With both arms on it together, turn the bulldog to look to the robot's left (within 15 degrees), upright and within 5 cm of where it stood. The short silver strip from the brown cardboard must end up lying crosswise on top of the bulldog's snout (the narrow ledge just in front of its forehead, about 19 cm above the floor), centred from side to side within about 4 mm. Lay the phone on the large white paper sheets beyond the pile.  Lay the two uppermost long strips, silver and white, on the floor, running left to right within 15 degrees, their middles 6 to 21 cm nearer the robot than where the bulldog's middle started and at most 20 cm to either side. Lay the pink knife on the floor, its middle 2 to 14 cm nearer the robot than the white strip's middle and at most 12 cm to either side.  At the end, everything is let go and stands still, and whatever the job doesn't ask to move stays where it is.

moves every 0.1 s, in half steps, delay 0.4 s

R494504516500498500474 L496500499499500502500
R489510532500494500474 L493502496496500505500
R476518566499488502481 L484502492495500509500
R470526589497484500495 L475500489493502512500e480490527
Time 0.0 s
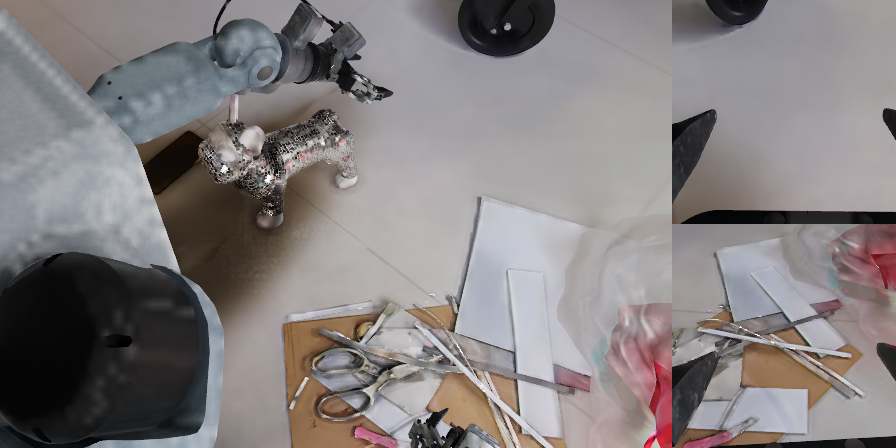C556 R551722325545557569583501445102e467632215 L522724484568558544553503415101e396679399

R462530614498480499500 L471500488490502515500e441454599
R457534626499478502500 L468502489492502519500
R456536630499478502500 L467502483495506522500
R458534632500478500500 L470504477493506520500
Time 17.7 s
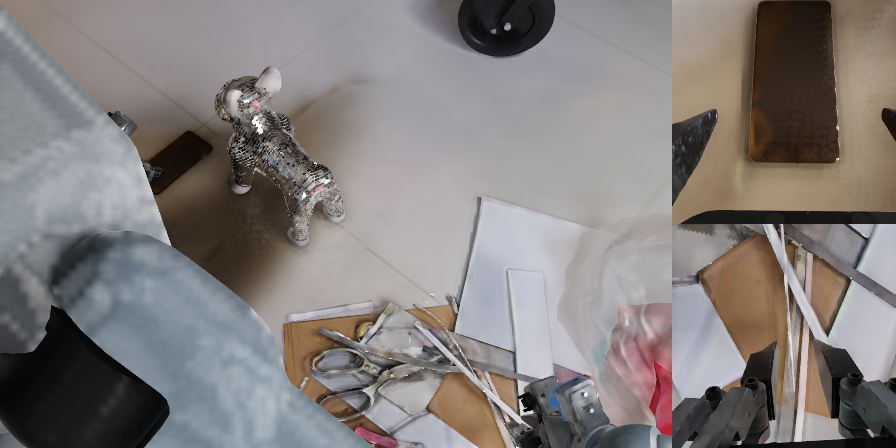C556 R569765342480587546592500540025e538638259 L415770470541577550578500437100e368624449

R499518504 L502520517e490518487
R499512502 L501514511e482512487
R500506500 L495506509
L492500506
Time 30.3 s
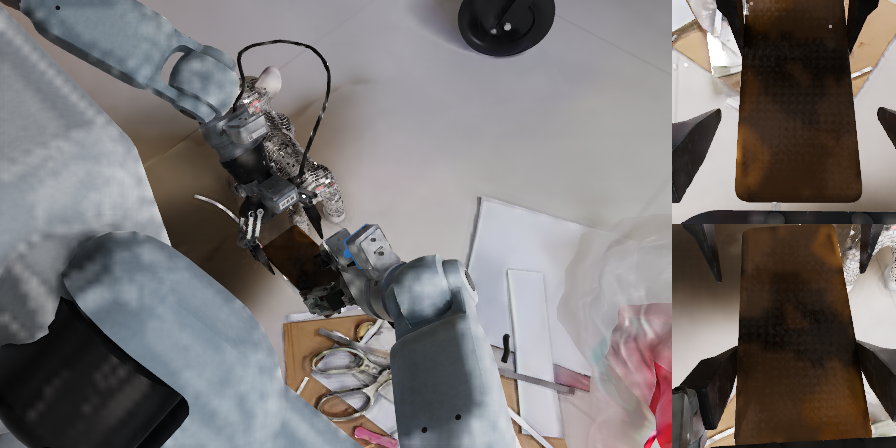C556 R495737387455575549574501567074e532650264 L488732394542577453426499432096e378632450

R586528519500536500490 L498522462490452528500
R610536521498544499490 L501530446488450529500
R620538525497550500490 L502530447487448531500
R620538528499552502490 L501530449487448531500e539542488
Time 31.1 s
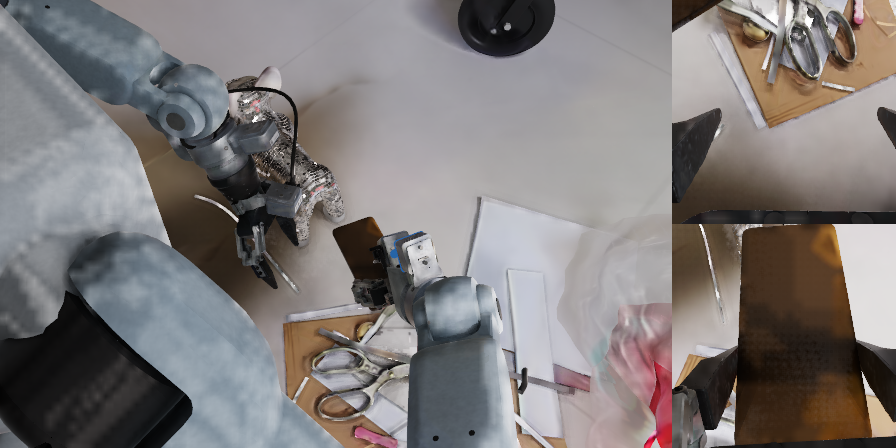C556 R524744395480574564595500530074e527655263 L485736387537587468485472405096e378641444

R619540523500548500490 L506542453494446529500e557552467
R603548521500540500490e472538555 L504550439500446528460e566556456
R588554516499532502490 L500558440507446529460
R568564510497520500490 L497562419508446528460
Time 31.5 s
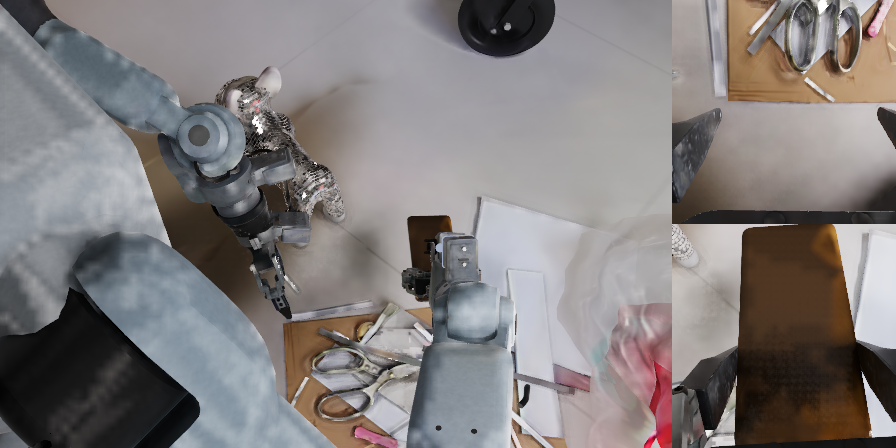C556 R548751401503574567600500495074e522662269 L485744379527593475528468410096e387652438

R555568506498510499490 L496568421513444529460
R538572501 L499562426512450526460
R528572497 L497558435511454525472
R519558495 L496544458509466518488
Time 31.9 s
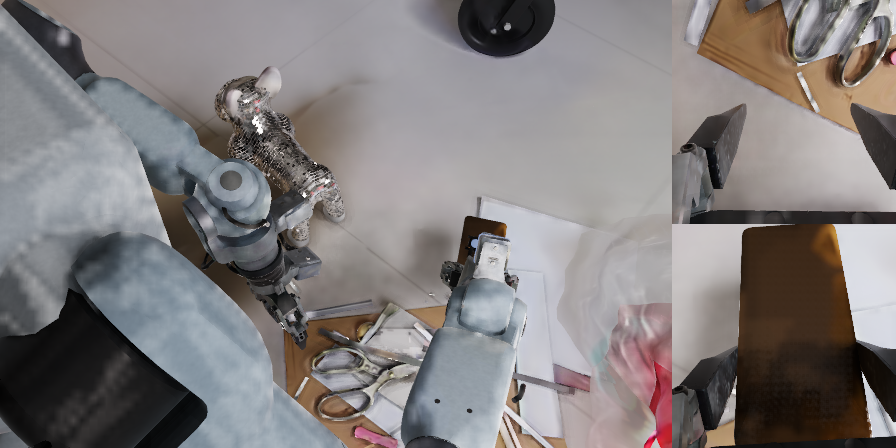C556 R566761405518574565596501473074e518668280 L486754367516598487567480429056e399665425

R514546496 L497530472505478512500e540508468
R507528498 L496516492503488505500e530494502
R503518497 L502504501
R501508498 L502500504
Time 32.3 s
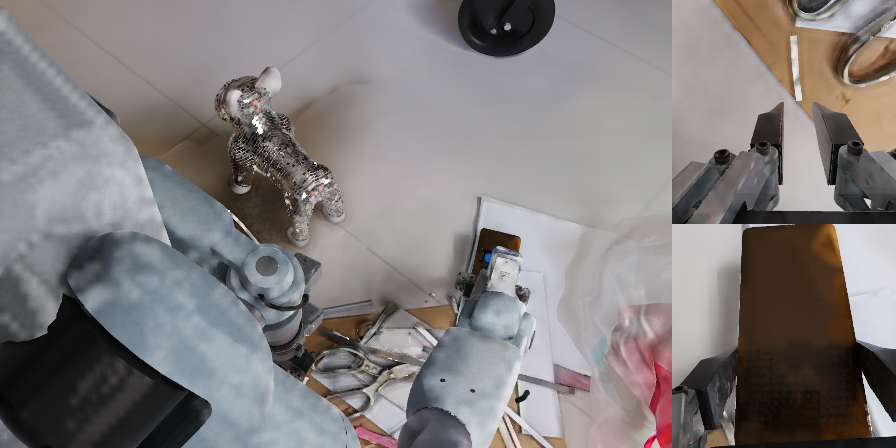C556 R571773406519574564596500471074e518670290 L486765353503600498588497453016e410675408

hold
hold
hold
hold
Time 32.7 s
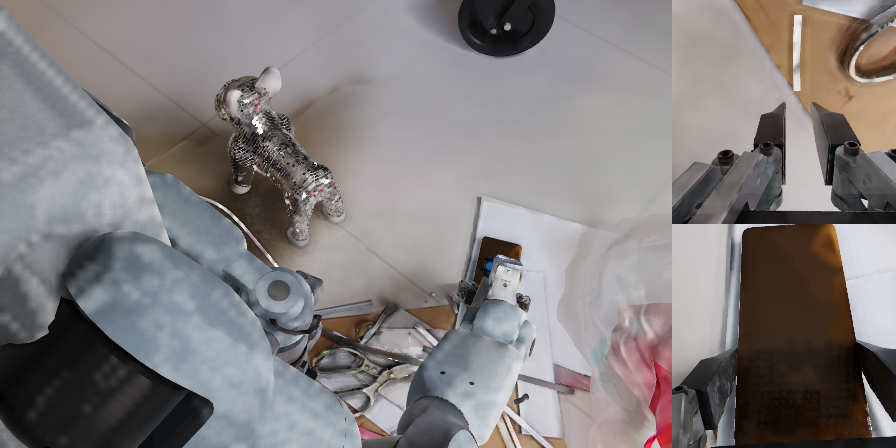C556 R572777406519574564596500471074e517670293 L485767352500600500590500457016e414676405

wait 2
R498500499499500502519 L503506505
R500498500499500502519 L505510509
R500498500500502500517 L509520520
R500496500500502500506 L514526527e519486521
R497486497 L513530529e522486521
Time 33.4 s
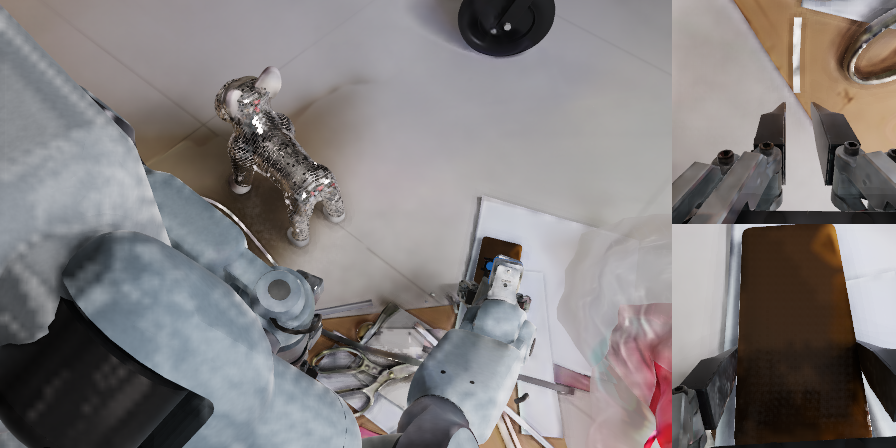C556 R572777406519574564596500471075e517670294 L486767352500600499591499458016e415675406

R499476492 L510532529
R500456484 L500532513
R498440480 L499528504
R495428478503494500500 L498520496
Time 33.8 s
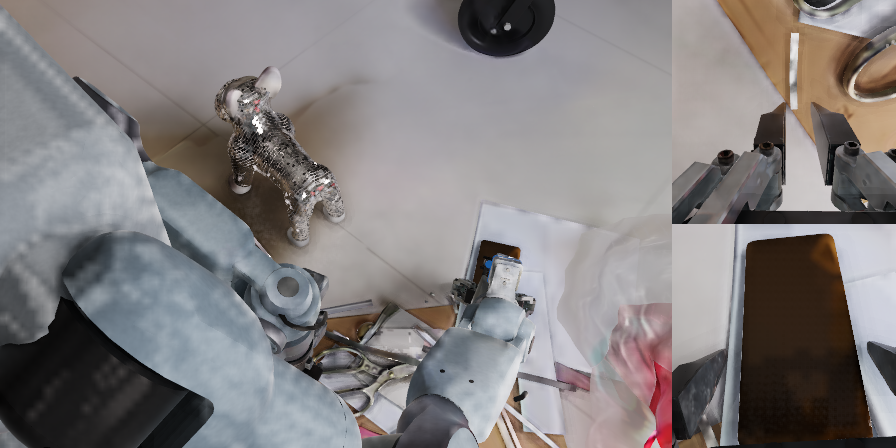C556 R571776406519575563596500471092e518670292 L488771356501600499591499458016e416675407

R493424474503490500500 L497516495e512496502
R498440462498480499460 L497512495e513494506
R499454460498472499460 L502508501
R507474451495462496460 L502506501500500500489
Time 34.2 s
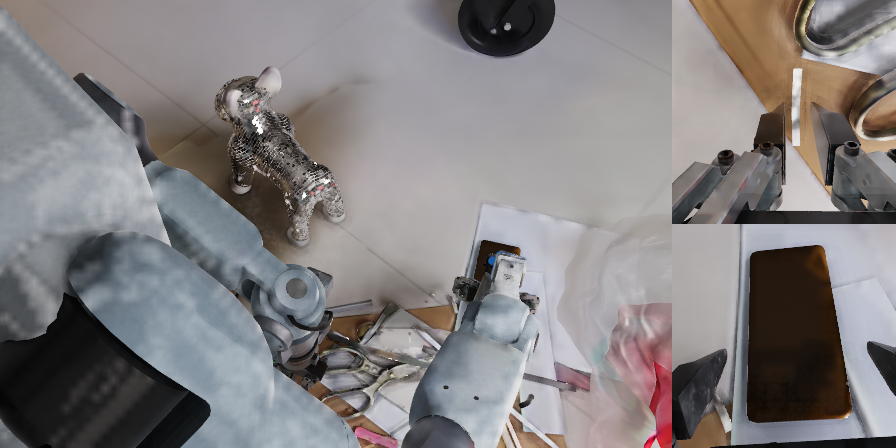C556 R571766402518575564596500472092e520667283 L489777359501600500591499458016e418674408

R508484450494456498463 L500508500500500500489
R515492445493454496475 L500508500500500500493
R520494441493454496487 L500506500
R519494440493456496500 L499506502e510494506
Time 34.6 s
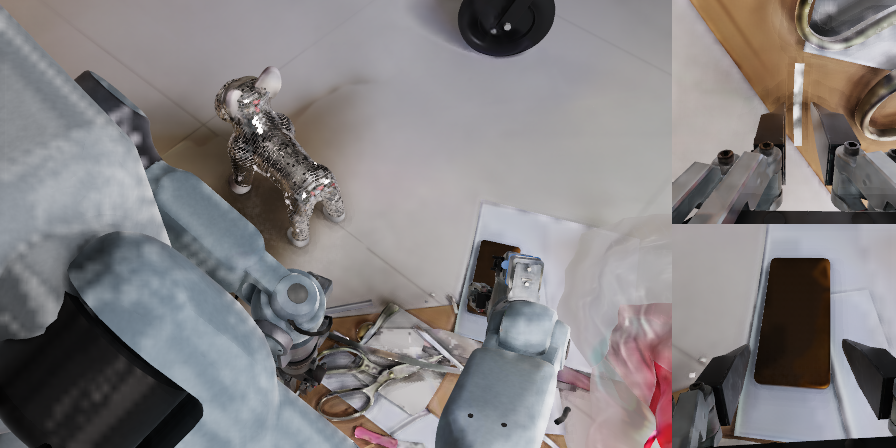C556 R569757394505576565600500492052e526660274 L488778358500600499591500458012e420673408

R520494441493456496500 L497506500e511494509
R519494443493456496500 L499506502500502500507
R521494444493456496500 L497506500
R516496446493456499500 L497506500
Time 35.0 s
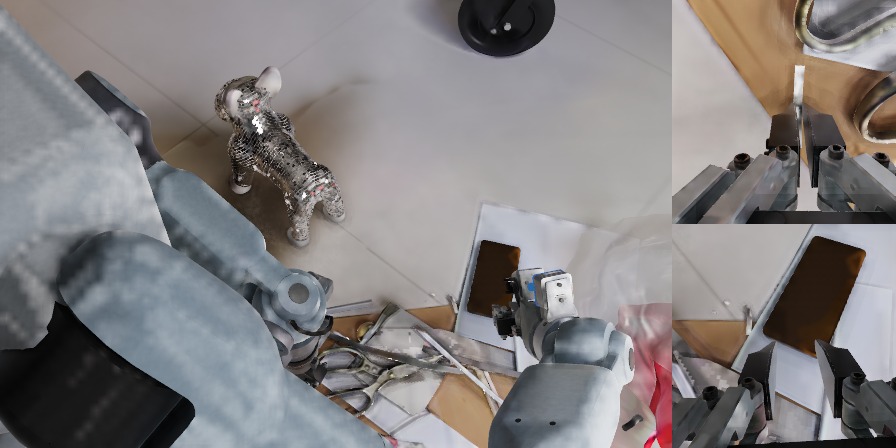C556 R570756383484578560596498527027e534653275 L489778358500600499591500458005e420673409

R516498443494458498500 L497506500
R518510432494468498500 L497506500
R515524419494476498500 L497506500
R511538415496488499500 L497506500
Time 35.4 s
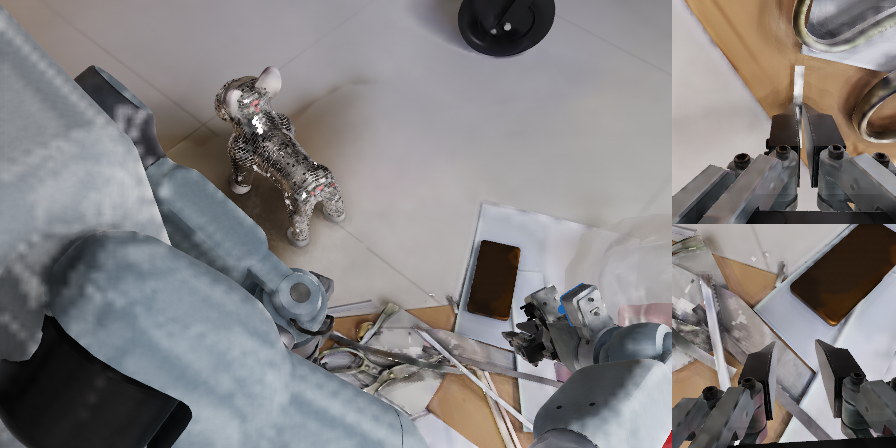C556 R571754372466581548581499559027e539648281 L489778358500600499591500458005e421672410

R507542417497496500500 L497506500e509494505
R501536436 L497506500e510494506
R502528454 L497506500
R500512482 L497506500
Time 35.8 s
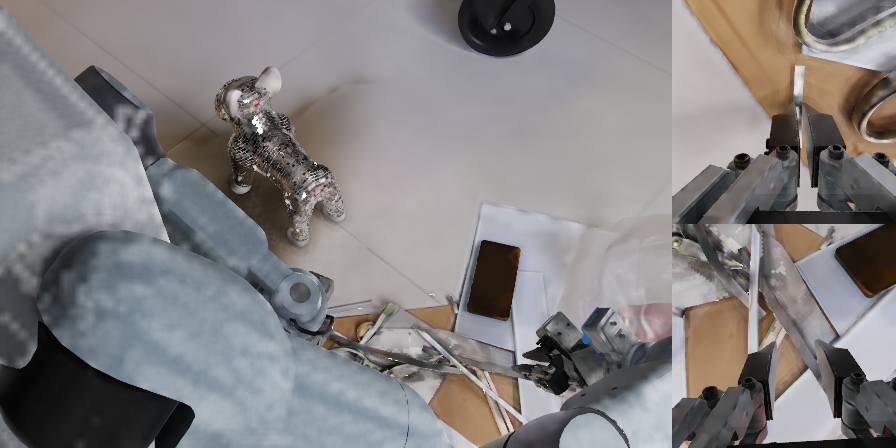C556 R573758358459583539568499573027e541647287 L489778358500600499591500458005e421672410

R501504493 L497506500
L497506500
L497506500
L497506500
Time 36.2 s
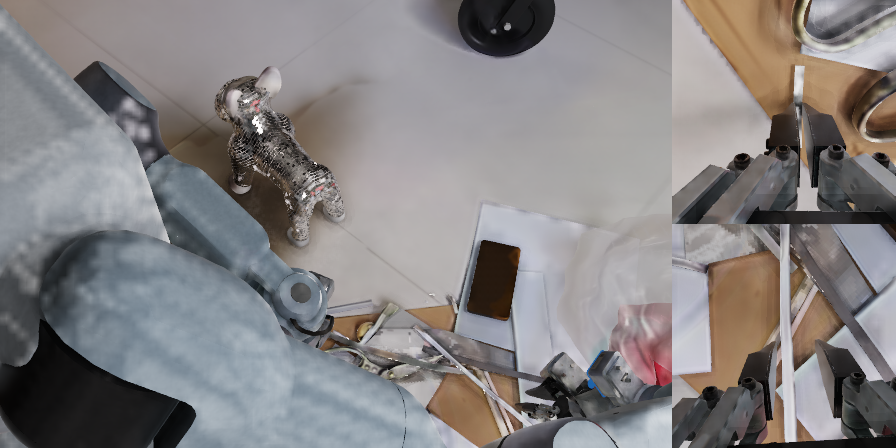C556 R573763348459583538568500574027e540648286 L489778358500600499590499457005e422671411

L497506500
L497506500
L497506500
L497506500
L497506500
L497506500
L497506500
L497506500
R495508503 L496500502
R489514507 L496492502
R480528512 L492472509504502501500
R474536515500502500500 L494452513506504502500
R470542517 L493432520506506502500
R472544515 L488422529509506502500
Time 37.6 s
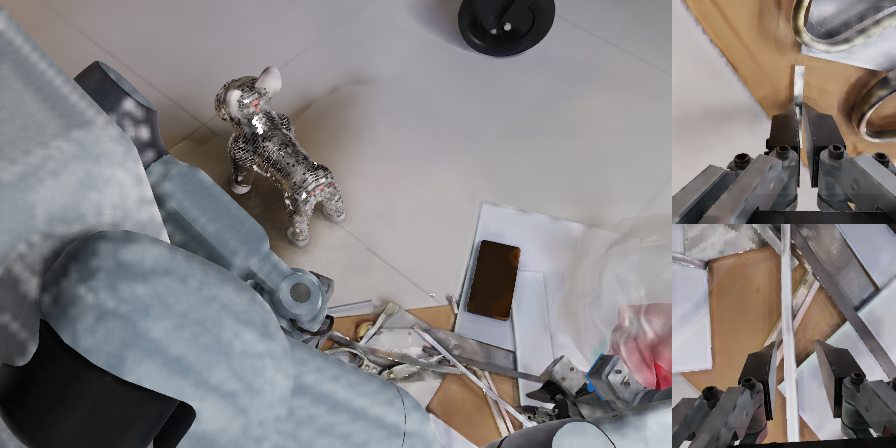C556 R573764349459583538568500573027e540649287 L488778358500600499591500458005e422671412

R477534515 L477420543513508503500
R485526508 L467422548513510506500e517450561
R494518501 L453428565515512507500e513440571
R495512503 L448432581519514505500
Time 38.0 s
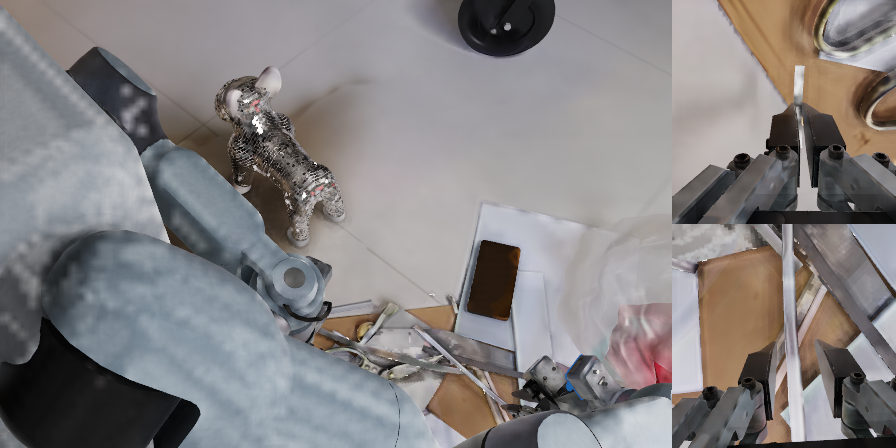C556 R568772352460583539569500573027e538652291 L486766363497600505589505455005e423667418

R499504502 L434438585519514508500
L434438585518514507500e537386580
R500498503502500501473 L435436597520516507500
R500500503502500501473 L433438595522516508500
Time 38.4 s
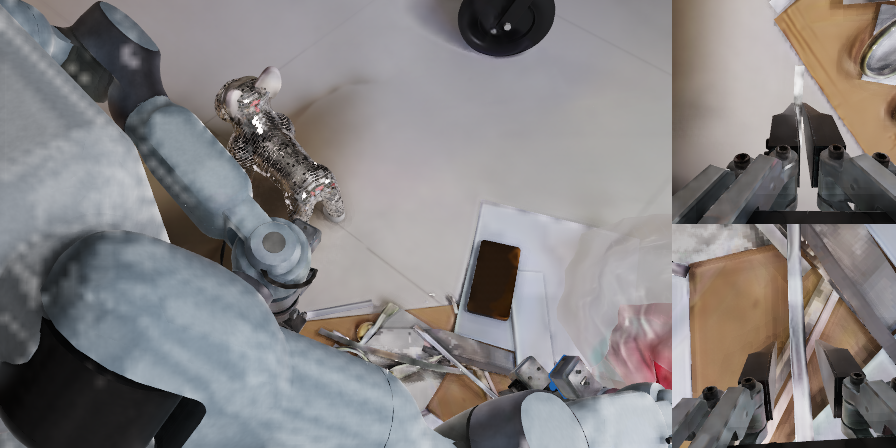C556 R566776353459583539569500572027e536654295 L476752377492598516586515451005e425655430

R500500503500502500483 L428440589521514510500e523390548
R500498503500500500490 L430438593519514508500
R499498502502500501490 L430438596519514508500
R500500500500500500490 L427438590519514511500e505398528
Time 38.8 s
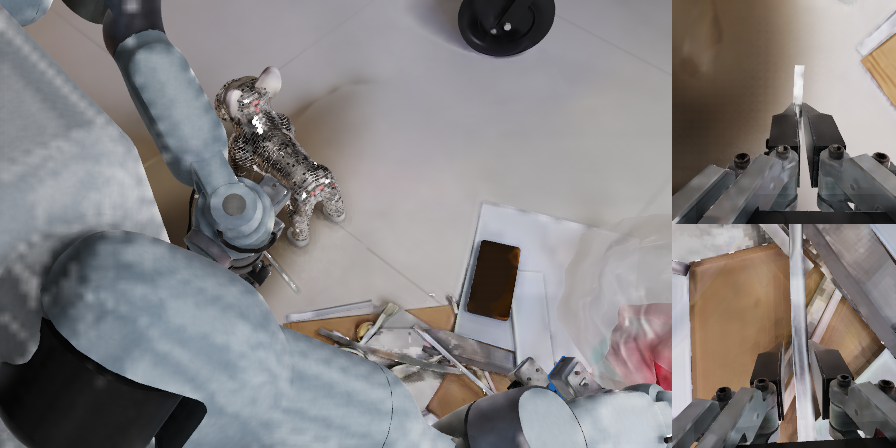C556 R566776353459583539569500573010e536654296 L462740395488595530580527446005e428636444

R502490501 L428438589519514511500e505398522
R500480500 L430438593519514508500
R498462499 L439450595512510507500
R496444502 L446460593506506508500e441408524
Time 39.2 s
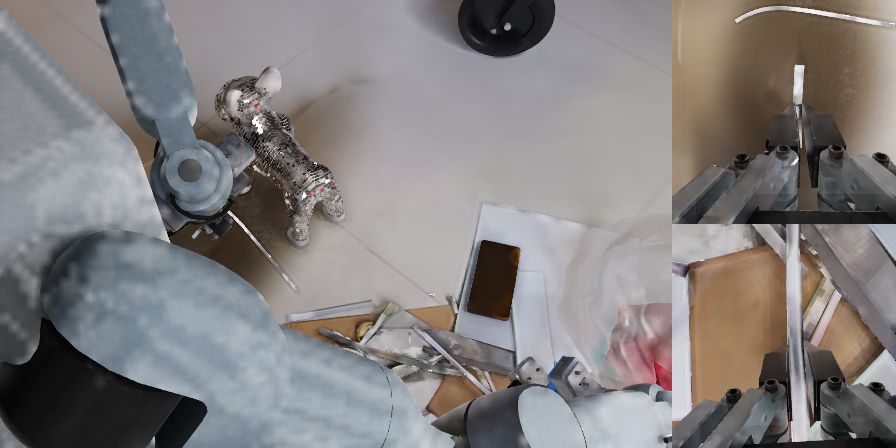C556 R566776353459582539569500572010e536654295 L448728413486589544573539444005e428616452

R495434506 L471476601495498503500e418398520
R494436508 L485486605486494501500
R494452508 L498494618483488499500
R495466503 L505500616478486498500
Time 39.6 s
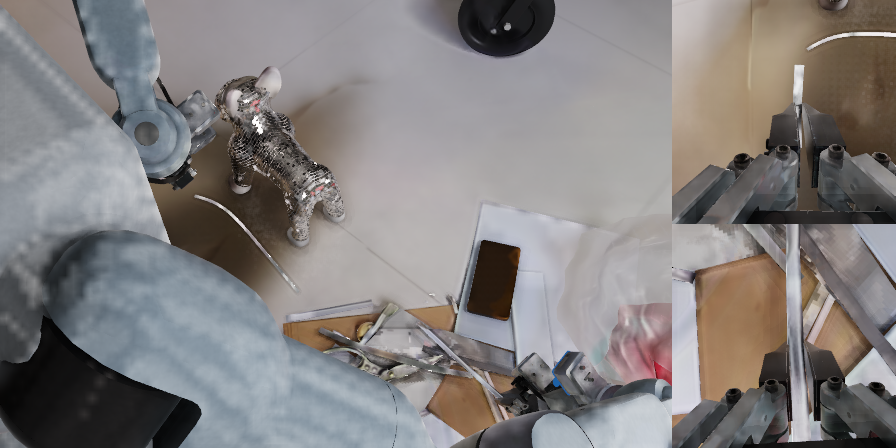C556 R567769353460583539570500572010e538651286 L436718432485584552567548443005e419598457

R496484502 L512500617477488496500
R497494500e495506496 L516500615478490495500
L522500602481494492500
R497500503 L528498591481498489500
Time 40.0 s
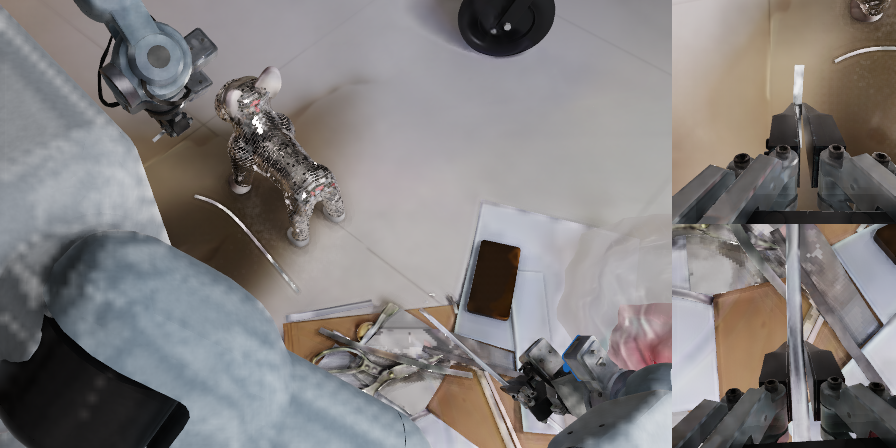C556 R566759354459583539569500572010e540647277 L434718452481591537569539439005e399584459

R496502502 L534496578480504486500e470504496
L541494576482506485500e483504499
L543496564482506485500
L538498563482506485500
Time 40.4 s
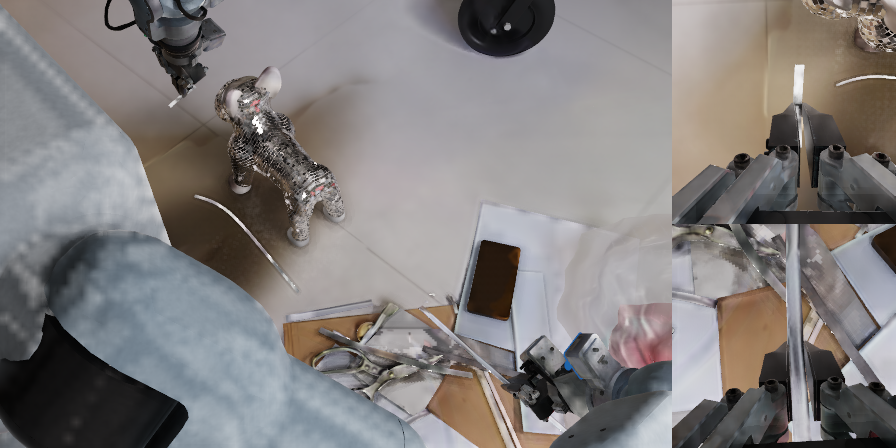C556 R566758353459583539569500572010e539647276 L438719469486597520572524435005e387581458

L528506544479508485500
L522510536479508485500e551480504
L510514522481508489500e560476503
L499514523486508491500
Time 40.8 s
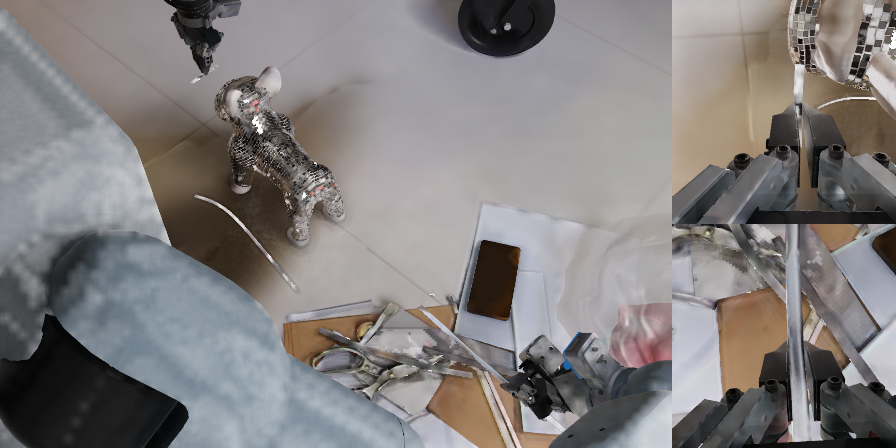C556 R566759353459583539569500572010e539647276 L447718481498600505570505429005e386580457

L497512513490504494500
L496512505493502496500e536494501
L497508503e531492500
L492504506
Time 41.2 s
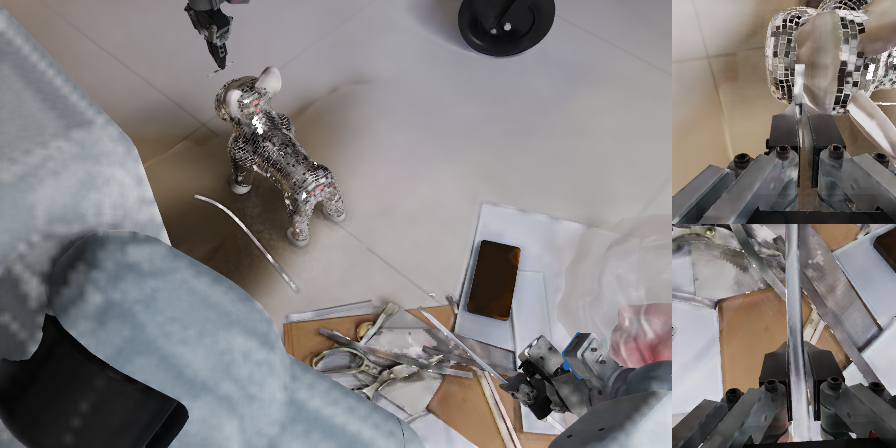C556 R566759353459583539569500572010e539647276 L452720485510599490564486425005e393579458

L497500503
hold
hold
hold
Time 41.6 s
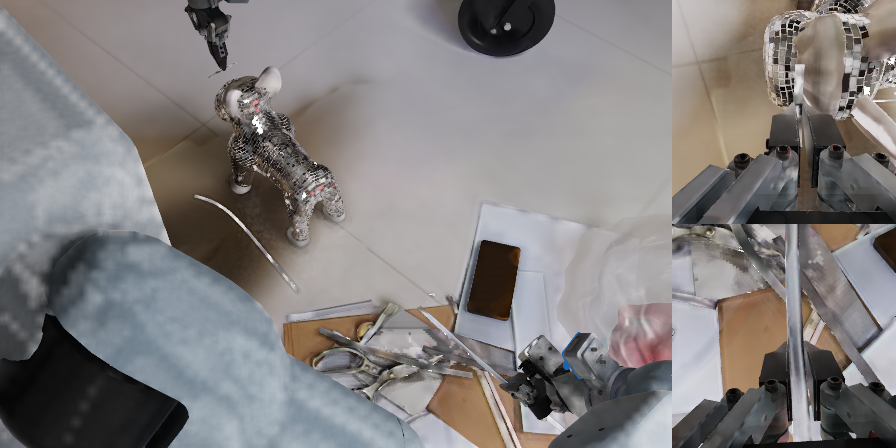C556 R566759353459583539569500572010e539647276 L452722486511598487564483425005e396579458

hold
R486498507 L500502500
R472498515 L500506503
R443498531497502497490 L503510505e541492498
R420496540495502496490 L506514505e555492496
R390494554495498496490 L499516510500502503500
R378494559497498495490 L498516512
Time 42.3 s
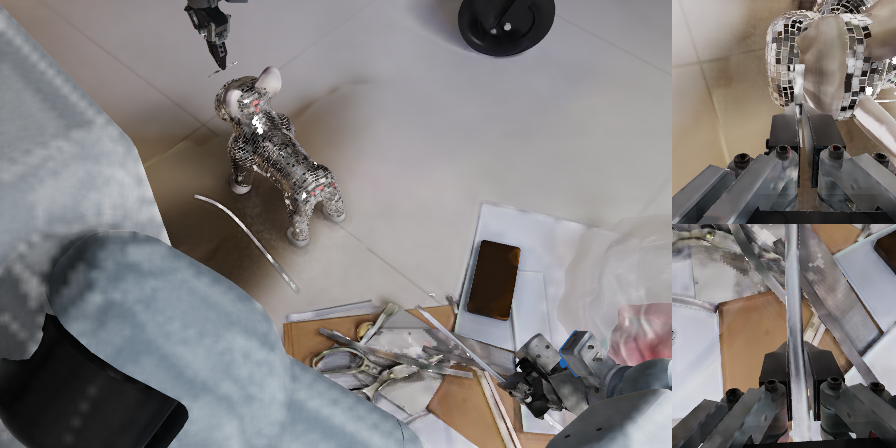C556 R563759355459583539569500572010e538647274 L452722486511599487564483425005e398578458

R371492561497498495490 L501518506e542504496
R370492558495500496490 L506516502500502500500e549500494
R372492563495500496490e475534511 L499512504
R371492564495498496490e472542521 L493512502
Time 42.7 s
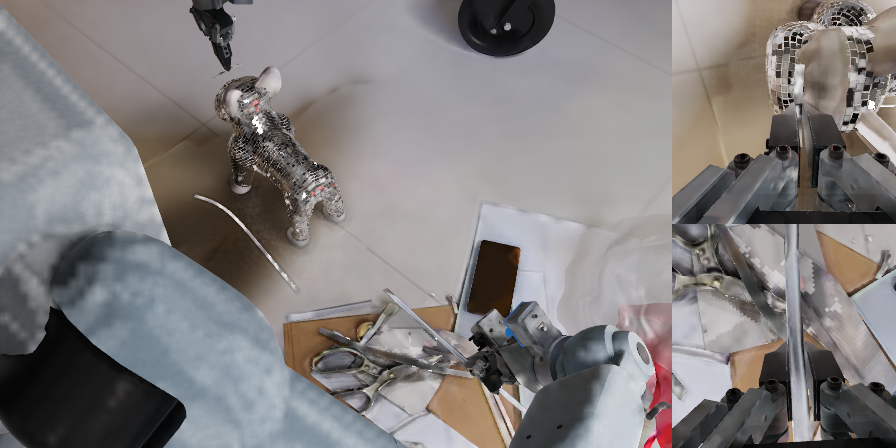C556 R546758365464586537572500570010e536648270 L453724487511598487563483425005e406578458

R374492567497500497490 L497510497e531500494
R377494566 L501510496e538498492
R375504562498498499490 L497510497
R378510562 L496508499
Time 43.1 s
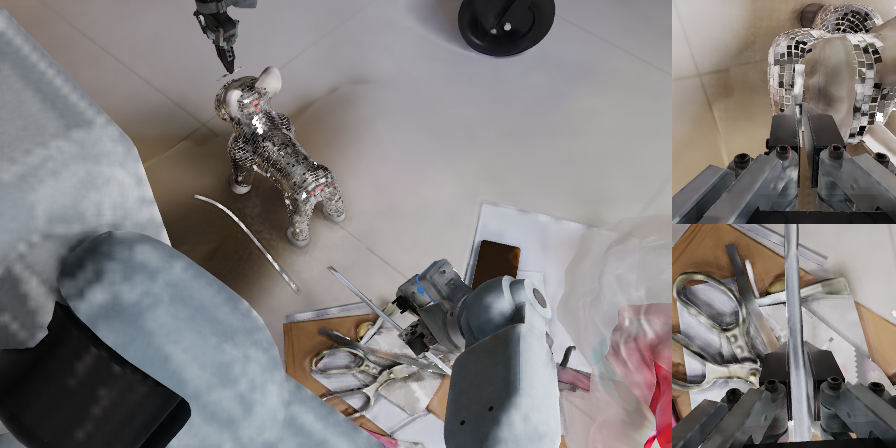C556 R522758377469589532573501569010e532653271 L454726488511599487563483424005e412578457

R376510564 L498508496
R381512562 L500508497e521502497
R381514562e437550560 L500508497e522502495
R385518560e430548562 L496506499
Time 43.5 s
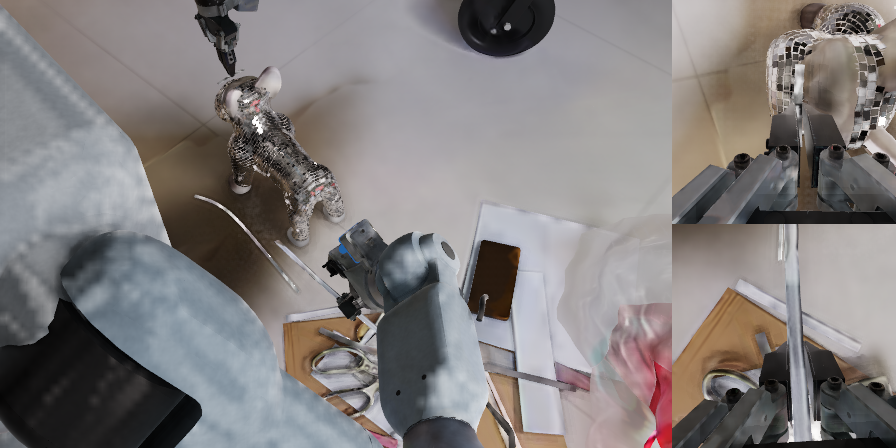C556 R498758391470590532573500568010e525662281 L455728487511598487563483424005e416578456

R390522557 L496506499
R404530553 L498506499
R426546542 L500508497
R443556533 L500508497
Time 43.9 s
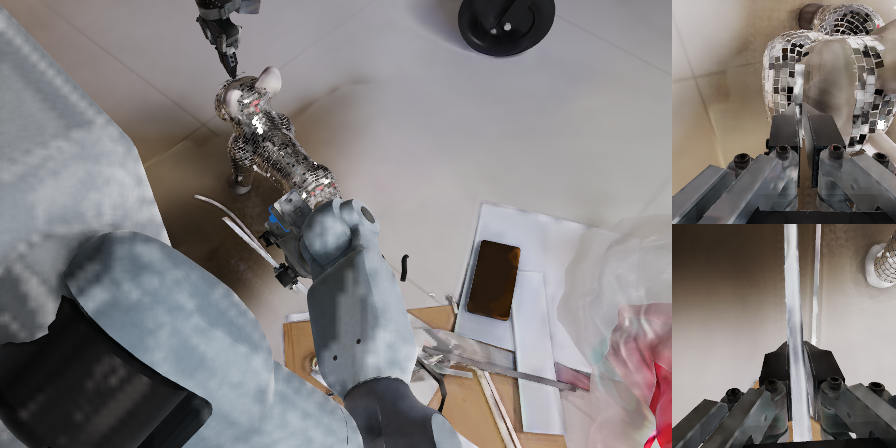C556 R474760404470590532572500569010e515671293 L455728487511599487563483424005e419578456

R468564520 L500506497
R477564515 L503504497
R491554505 L503502497e513502497
R497544500 Le513502497
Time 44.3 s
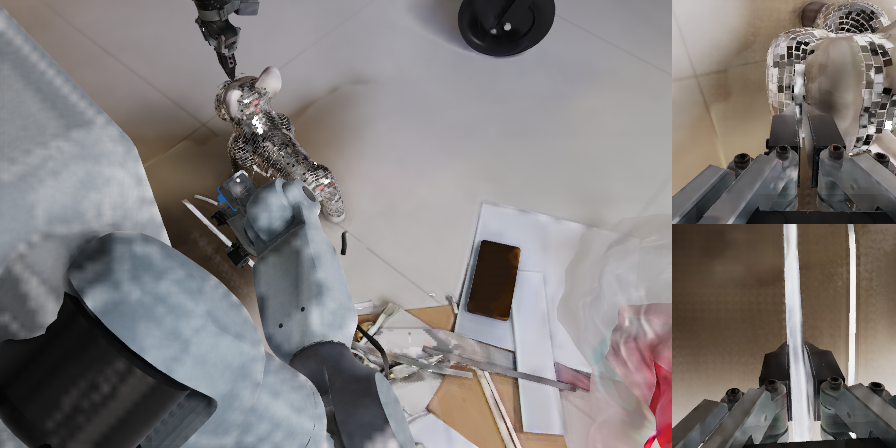C556 R458766415470590532572500569010e503677305 L455729487511599487563483424005e419579456

R500528497 L497502500
R501518496
R501510496
R501508496
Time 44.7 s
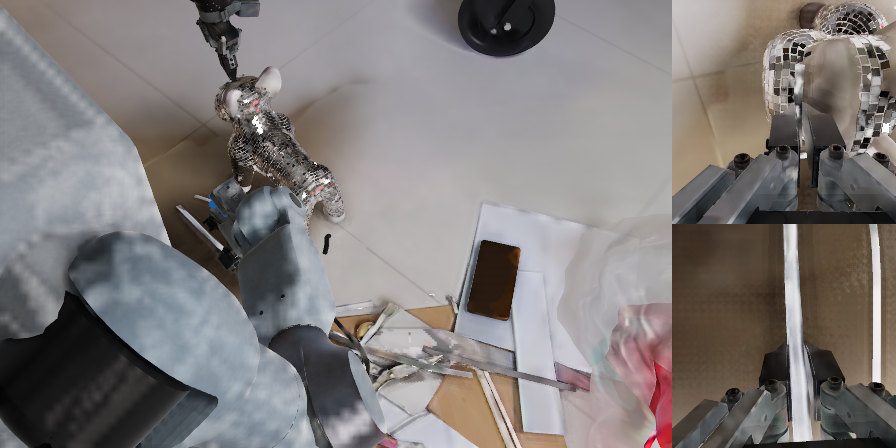C556 R455776418470590532572500569010e498678310 L455730487511598487562483424005e420579456

R501506496
R501506496
R501504496
R501504496
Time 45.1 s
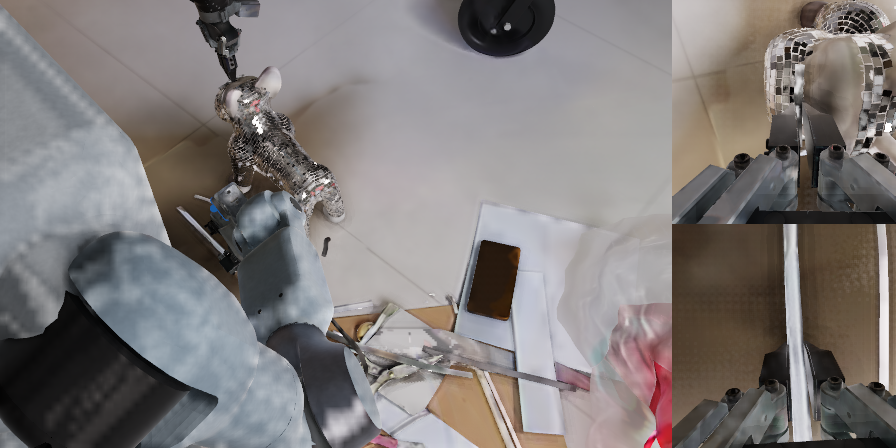C556 R455778418470590532573500569010e497678311 L455730487511598487563483424005e420579456

R500504497
R500504497
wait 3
R500498500500500500516 L500500500500500500514
R500498500500500500516 L500500500500500500506
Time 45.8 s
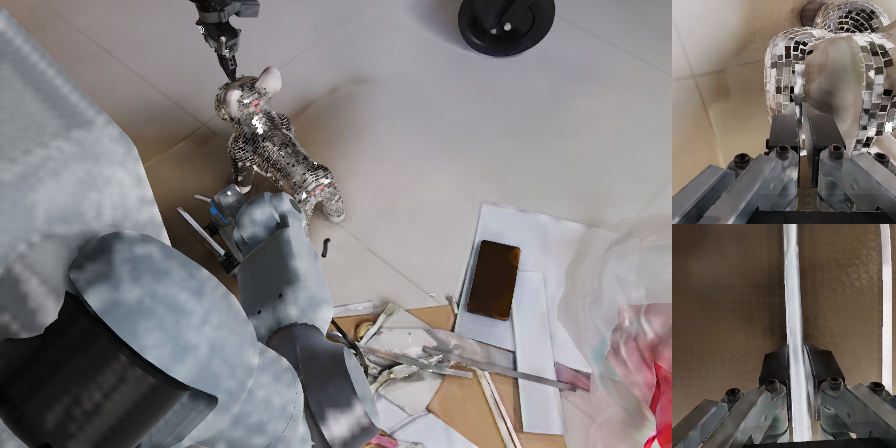C556 R455778418470590531572500569010e497678311 L455730487511598487563483424005e420579456

R500496500500500500514
R500494500500500500505
R501484498
R505474497
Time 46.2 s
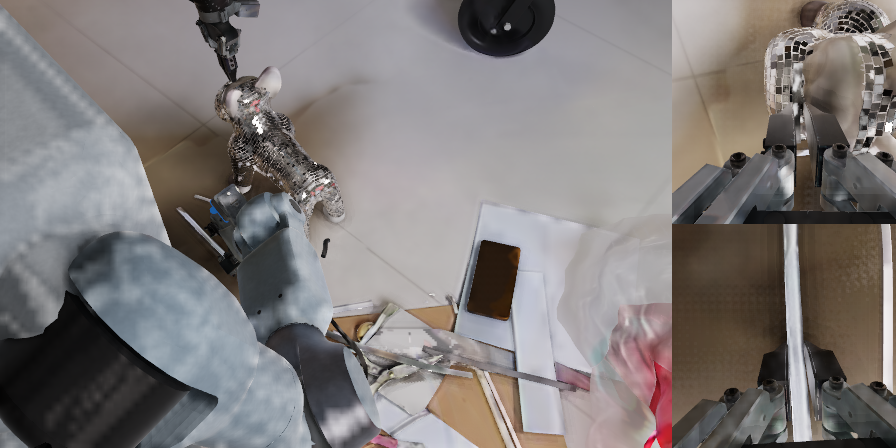C556 R455778418470590531572500569021e497678311 L455730487511599487563483424013e420579456

R509450495 L500498500
R512430492 L500496500
R524420481504496501500 L499490502
R531422469504494501500 L497484503
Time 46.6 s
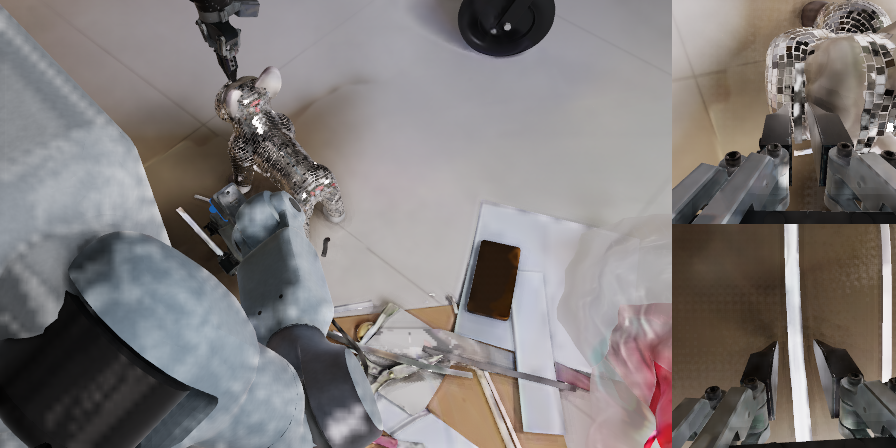C556 R455776417470590531573501569026e499678309 L455730487511599487563483424011e420579456

R556444442502488501500 L493478505
R560458428503484505500e563472428 L488474505
R584480409503480503500 L480468509499500502538
R588486404504478501500 L473464511499500502538
